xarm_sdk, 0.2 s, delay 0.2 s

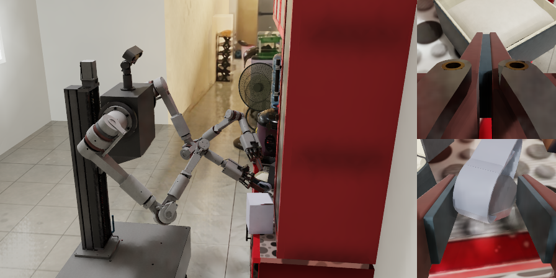R 671 -115 30, 86 -6 -51, -10 -99 -4, 38. L 663 42 55, 36 -75 -56, -90 -43 0, 0. Base. Head 0 35. Camera 659 -1848 884, -12 93 -34, 99 13 0
right.set_servo_cartesian([671.0, -115.3, 29.8, -175.2, -59.5, -9.6])
right.set_gripper_position(409)
left.set_servo_cartesian([662.6, 41.6, 55.1, -179.5, -56.1, -65.1])
left.set_gripper_position(0)
base.move(0.0, 0.0, 0.0)
head.move(0.0, 35.5)

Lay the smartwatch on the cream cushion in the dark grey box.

right.set_servo_cartesian([667.0, -112.7, 36.2, -175.4, -59.3, -9.5])
right.set_gripper_position(239)
left.set_servo_cartesian([662.5, 41.7, 55.2, -179.5, -56.1, -65.1])
base.move(-0.1, -0.3, 0.0)
head.move(0.0, 35.4)
